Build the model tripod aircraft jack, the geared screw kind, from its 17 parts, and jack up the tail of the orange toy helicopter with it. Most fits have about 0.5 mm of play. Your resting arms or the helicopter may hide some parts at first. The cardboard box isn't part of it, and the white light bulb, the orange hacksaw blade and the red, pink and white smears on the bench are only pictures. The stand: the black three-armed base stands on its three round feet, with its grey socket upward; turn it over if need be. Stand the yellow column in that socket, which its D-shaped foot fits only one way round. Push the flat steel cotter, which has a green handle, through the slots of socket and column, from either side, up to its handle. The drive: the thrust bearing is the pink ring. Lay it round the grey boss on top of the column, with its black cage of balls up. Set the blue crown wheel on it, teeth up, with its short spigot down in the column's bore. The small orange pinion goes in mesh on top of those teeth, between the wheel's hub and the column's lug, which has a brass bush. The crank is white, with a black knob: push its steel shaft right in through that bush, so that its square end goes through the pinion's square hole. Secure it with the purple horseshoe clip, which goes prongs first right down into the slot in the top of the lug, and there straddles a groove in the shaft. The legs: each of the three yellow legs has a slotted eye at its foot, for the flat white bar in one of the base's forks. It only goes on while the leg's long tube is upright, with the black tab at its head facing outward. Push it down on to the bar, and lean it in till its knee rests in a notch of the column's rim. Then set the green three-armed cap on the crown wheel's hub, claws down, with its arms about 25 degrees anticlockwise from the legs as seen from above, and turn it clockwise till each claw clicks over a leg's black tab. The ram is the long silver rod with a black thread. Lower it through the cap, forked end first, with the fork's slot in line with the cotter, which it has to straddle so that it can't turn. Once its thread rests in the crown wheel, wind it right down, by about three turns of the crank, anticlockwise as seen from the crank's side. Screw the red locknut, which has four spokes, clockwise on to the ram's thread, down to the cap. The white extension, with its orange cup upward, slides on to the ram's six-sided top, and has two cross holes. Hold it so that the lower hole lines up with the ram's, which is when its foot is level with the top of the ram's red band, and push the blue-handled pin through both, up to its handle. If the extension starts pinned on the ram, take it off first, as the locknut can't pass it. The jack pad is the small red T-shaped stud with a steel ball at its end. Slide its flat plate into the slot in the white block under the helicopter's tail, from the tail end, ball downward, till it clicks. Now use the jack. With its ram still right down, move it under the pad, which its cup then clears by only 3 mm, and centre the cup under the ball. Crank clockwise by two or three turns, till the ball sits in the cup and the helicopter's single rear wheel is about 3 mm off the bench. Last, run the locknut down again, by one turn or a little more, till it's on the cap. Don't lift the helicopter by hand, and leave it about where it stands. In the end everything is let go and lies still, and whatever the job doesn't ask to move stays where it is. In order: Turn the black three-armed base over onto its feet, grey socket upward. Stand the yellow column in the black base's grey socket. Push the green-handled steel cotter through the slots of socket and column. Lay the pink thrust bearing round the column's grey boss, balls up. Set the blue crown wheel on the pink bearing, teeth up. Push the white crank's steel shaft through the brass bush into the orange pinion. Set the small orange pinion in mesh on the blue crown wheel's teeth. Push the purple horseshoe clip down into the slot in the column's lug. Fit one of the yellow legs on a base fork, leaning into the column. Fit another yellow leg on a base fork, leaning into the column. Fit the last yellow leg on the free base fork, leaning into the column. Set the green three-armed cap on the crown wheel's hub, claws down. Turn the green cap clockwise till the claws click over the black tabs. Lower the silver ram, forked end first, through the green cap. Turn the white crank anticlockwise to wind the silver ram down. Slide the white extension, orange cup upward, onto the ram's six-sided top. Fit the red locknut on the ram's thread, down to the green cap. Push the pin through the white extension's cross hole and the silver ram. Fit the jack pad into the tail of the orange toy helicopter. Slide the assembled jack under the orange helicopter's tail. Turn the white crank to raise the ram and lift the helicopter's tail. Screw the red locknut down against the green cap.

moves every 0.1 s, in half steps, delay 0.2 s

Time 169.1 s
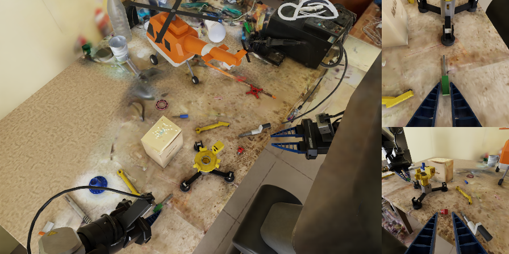C561 R560661326404526509509500600024e640585288 L474683282556567548566499425016e477589227

L495498507501500501490
L497498505501500501491
L498498507501500501491
L497498505
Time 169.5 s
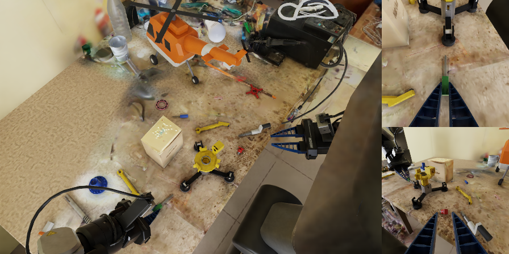C561 R560661326404526509509500600024e640585288 L474682282556567548566499425011e476588227

L497498503
L497498503
L497500503
L496500504
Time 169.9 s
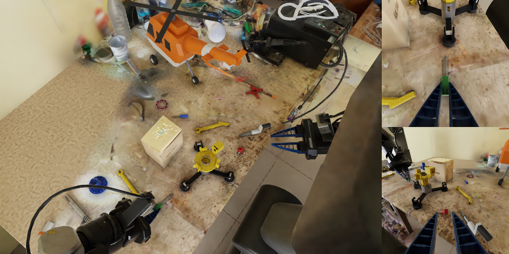C561 R560661326404526509509500600024e640585288 L474682282556567548566499425011e476588227

L496500504
L500498506
L498498507
L497498505
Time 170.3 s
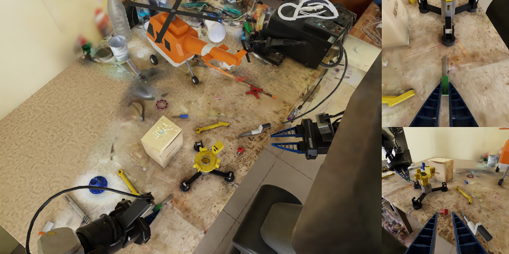C561 R560661326404526509509500600024e640585288 L474682282556567548566499425011e476588227

L496498504
L497498505
L497498505
L497498505
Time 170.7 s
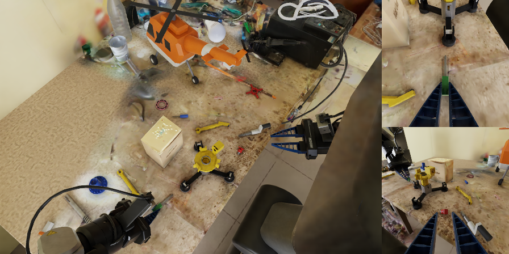C561 R560661326404526509509500600024e640585288 L474682282556567548566499425011e476588225

L498498507
L498498507
L501476507
L502452509
L511432512501500504491
L522422518
L545452532499504508491
L555488544496504511491
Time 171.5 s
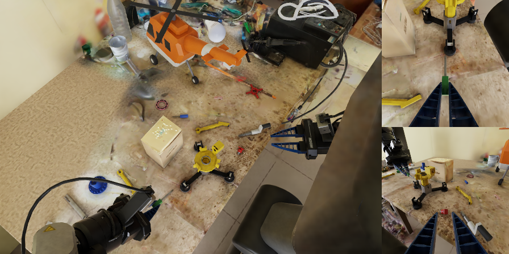C561 R560661326404526509509500600024e640585288 L475674283555568549567499426011e473582217

L569502554498504510491
L561506553499502511491
L550506544499502508491
L540502536501504507491e502510514
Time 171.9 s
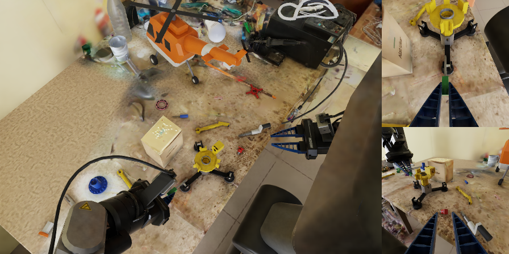C561 R560661326404526509509500600024e640585288 L485670290551572546566500425011e470577212

L517498522e504508507
L508494515
L497496508
L498496507
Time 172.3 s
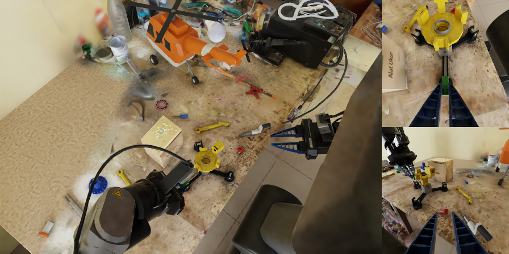C561 R560661326404526509509500600024e640585288 L493671296549575544565503424011e470578215

L498496507
L498496507
L498496507
L498496507
L497498505
L498498504
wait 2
